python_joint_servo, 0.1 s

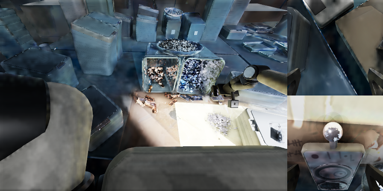R joints -36 61 -35 -81 -105 -54 -6, 529 -410 27, 34 -1 -94, 2 100 0, 87. L joints -28 134 -46 -91 51 -89 -99, 194 480 302, -21 -31 -93, -82 58 0, 89. Torso joints 555. Base. Camera 64 61 531, 68 0 -73, -1 -100 -1
right.servo_j([-0.632, 1.063, -0.617, -1.415, -1.831, -0.944, -0.097])
right.gripper.move(0.087)
left.servo_j([-0.483, 2.331, -0.809, -1.588, 0.899, -1.562, -1.736])
left.gripper.move(0.089)
torso.move(0.555)
base.move(0.000, 0.000, 0.000)

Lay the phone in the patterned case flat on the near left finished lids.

right.servo_j([-0.626, 1.051, -0.615, -1.404, -1.845, -0.939, -0.092])
right.gripper.move(0.089)
